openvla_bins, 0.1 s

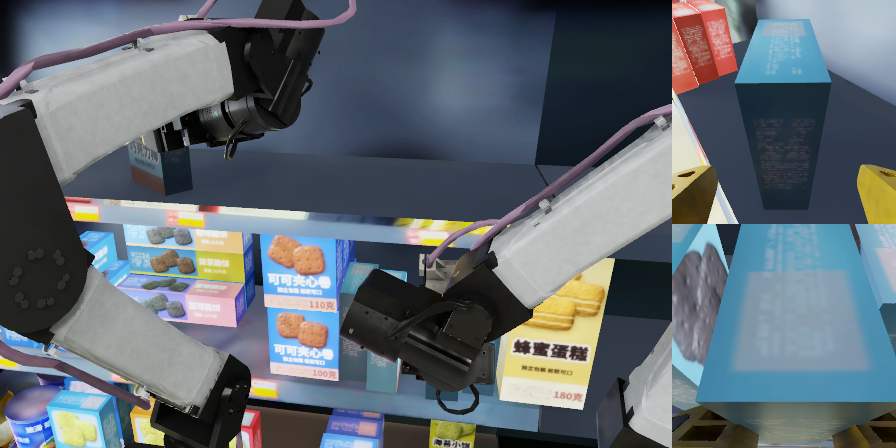R 130 147 675, 16 14 98, 99 2 -17, 34. L -183 -122 669, -68 -2 74, 71 -25 65, 72. Camera 487, 0 -93 -38

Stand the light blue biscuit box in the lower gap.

130 128 129 128 130 128 62 128 128 128 128 128 128 195
